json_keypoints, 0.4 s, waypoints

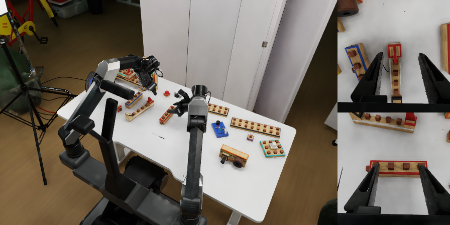R 428 8 87, -1 86 -50, 100 1 -1, 60. L 465 169 108, 33 -10 -94, -24 -97 2, 57. Camera -457 -517 1042, 61 38 -69, 53 -85 0
{"right": {"points": [429.5, -95.5, 147.6, 387.9, 7.8, 87.6, 468.0, 8.7, 87.1]}, "left": {"points": [425.2, 181.6, 220.2, 456.3, 131.9, 108.6, 474.4, 206.6, 106.9]}}

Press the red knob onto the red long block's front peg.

{"right": {"points": [429.6, -95.5, 147.7, 388.0, 7.8, 87.7, 467.9, 8.7, 87.1]}, "left": {"points": [490.9, 169.1, 157.4, 556.0, 112.5, 65.4, 575.2, 187.9, 65.4]}}
